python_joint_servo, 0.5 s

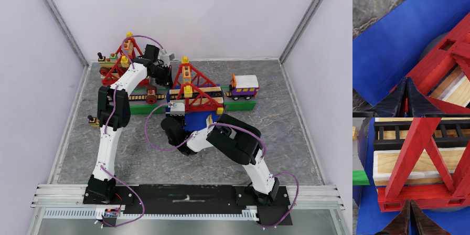R joints 58 125 59 47 58 16, 368 32 60, 99 -1 -16, -2 -100 -1, 0. L joints -17 143 126 -41 31 -2, 520 56 59, 28 -63 -73, -48 -75 45, 0. Camera -110 4 850, 49 3 -87, 1 -100 -3
right.servo_j([1.015, 2.175, 1.036, 0.820, 1.018, 0.277])
right.gripper.move(0.000)
left.servo_j([-0.289, 2.493, 2.207, -0.718, 0.544, -0.033])
left.gripper.move(0.000)

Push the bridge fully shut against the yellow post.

right.servo_j([1.047, 2.157, 0.992, 0.811, 1.028, 0.302])
left.servo_j([-0.253, 2.487, 2.222, -0.729, 0.567, -0.001])
